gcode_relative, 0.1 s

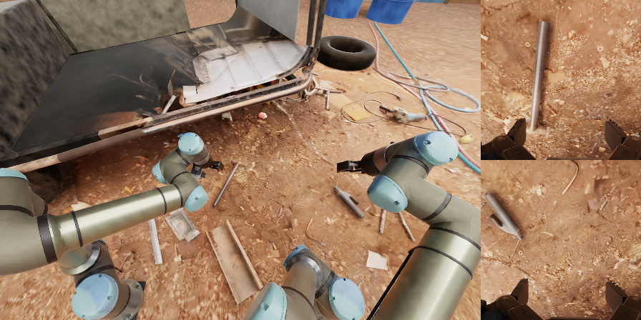R 374 -453 404, 47 4 -88, -2 100 4, 88. L 514 92 219, 39 -8 -92, 24 97 1, 88. Camera -60 -39 972, 64 -2 -77, 1 -100 3

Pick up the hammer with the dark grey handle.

T2 G91 G1 X19.6 Y-21.2 Z-26.7 A-0.1 B0.5 C-1.6 S87.6
